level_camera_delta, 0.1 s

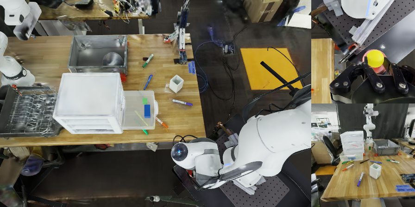R 230 1079 171, 40 92 -1, -3 1 -100, 44. Camera 1229, 1 90 44, 100 -1 0

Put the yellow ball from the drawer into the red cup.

R493502496499499502460
